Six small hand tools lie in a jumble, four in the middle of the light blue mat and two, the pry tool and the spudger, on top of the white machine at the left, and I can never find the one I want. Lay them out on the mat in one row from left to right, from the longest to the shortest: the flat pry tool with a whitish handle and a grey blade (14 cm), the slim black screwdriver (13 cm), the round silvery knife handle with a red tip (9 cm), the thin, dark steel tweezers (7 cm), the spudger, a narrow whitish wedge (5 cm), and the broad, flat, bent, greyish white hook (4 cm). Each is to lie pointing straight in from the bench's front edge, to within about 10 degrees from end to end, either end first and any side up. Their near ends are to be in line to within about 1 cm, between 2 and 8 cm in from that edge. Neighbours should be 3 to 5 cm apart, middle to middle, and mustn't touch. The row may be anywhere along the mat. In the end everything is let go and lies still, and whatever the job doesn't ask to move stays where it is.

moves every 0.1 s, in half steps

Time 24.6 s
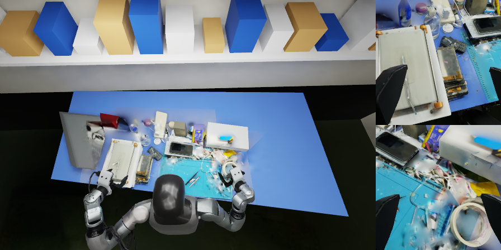C565 R555736296462557573590505544082e559733233 L421719288530560574594497465082e419705216

L506506506502504502460
L511512511504508502460
L525528525508522506460
L536542534511530509478
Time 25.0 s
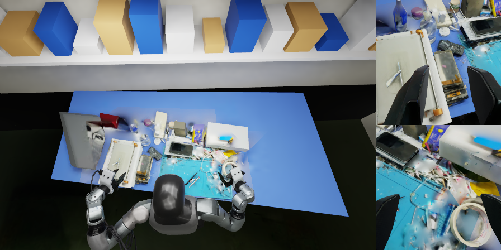C565 R555736296462557573590505544082e559733233 L424721290534557574591499459033e418707217

L546552542513538511490
L550558543513542511500
L536544530509530510500
L538544530508530508500
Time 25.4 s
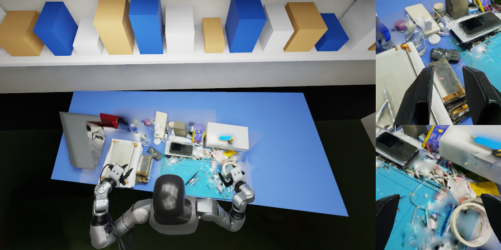C565 R555736296462557573590505544082e559733233 L430729297546553571581507442028e415712221

L544546536512534507500
L538538530510530507500
L538542528510532505500
L544546532512536505500
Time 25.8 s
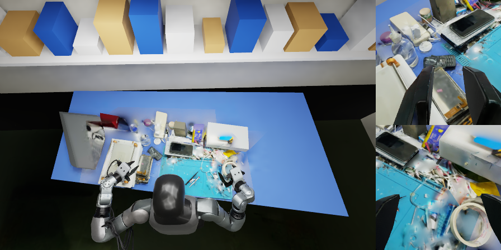C565 R555736296462557573590505544082e559733233 L437736303557550565570513430028e413715227

L538536528510530505500
L541540520506532506500
L547542518506540508500
L559542513505548512500
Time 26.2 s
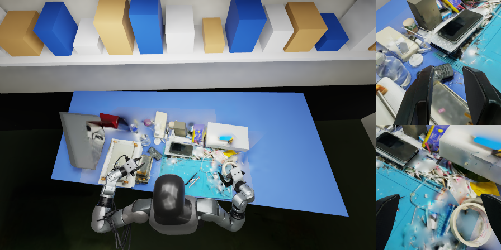C565 R555736296462557573590505544082e559733233 L444742308568548555554519418028e410716236

L560544503499548512500
L559538489491546517500
L557532481489546519500
L557528473487544523500
